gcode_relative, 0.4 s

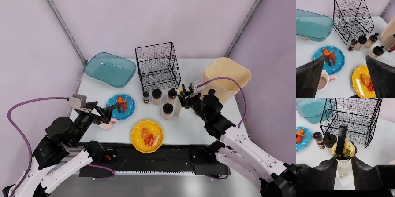R 276 -143 222, 86 48 -16, 49 -87 0, 27. L 167 224 310, 93 -36 -10, -34 -92 19, 86. Camera -124 8 849, 51 3 -86, 1 -100 -3

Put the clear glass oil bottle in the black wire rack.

T1 G91 G1 X13.8 Y-26.6 Z63.7 A-0.4 B-0.2 C0.3 S0.0
